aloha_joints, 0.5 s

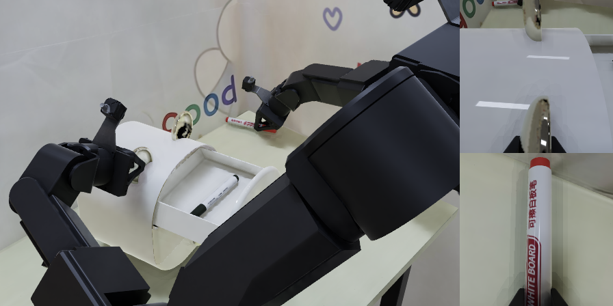R joints -45 18 0 -25 9 31 28, 625 -361 21, 57 7 -82, 33 -93 15, 15. L joints 34 -28 -19 75 62 -67 -60, 468 142 241, 17 -85 -50, -98 -20 0, 17. Camera -187 604 814, 56 -59 -57, -73 -69 0
[0.597, -0.496, -0.336, 1.302, 1.088, -1.172, -1.042, 0.17, -0.781, 0.322, 0.006, -0.433, 0.149, 0.537, 0.488, 0.15]

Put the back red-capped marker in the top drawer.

[0.597, -0.496, -0.336, 1.302, 1.088, -1.172, -1.042, 0.06, -0.643, 0.342, -0.218, -0.859, -0.132, 0.707, 0.897, 0.00]
